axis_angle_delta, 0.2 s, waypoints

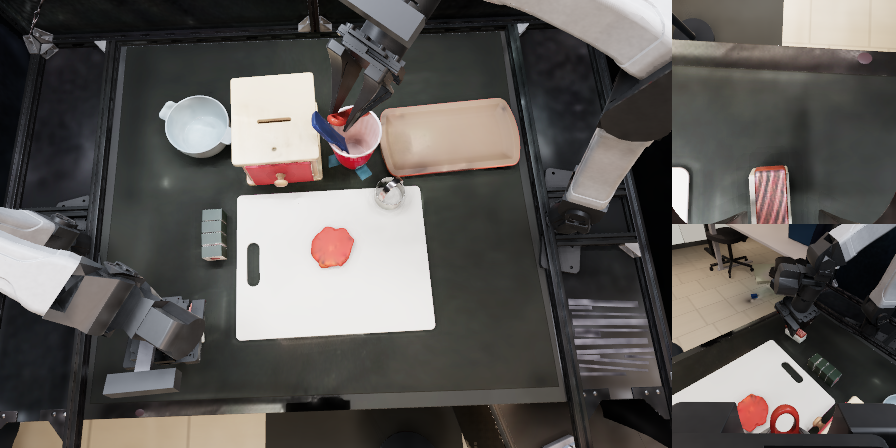R 95 -47 262, -66 61 -44, 65 75 6, 20. L -148 247 28, -35 2 -94, -3 100 3, 62. Camera -165 -30 735, 24 0 -97, -6 -100 -1

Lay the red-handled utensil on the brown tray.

right position: 2.0 -3.5 -1.4; rotation: -0.69 -0.28 -0.67 15.7; gripper: 0.0
left position: -0.9 -1.0 -0.8; rotation: -0.74 0.35 0.58 2.6; gripper: 6.2
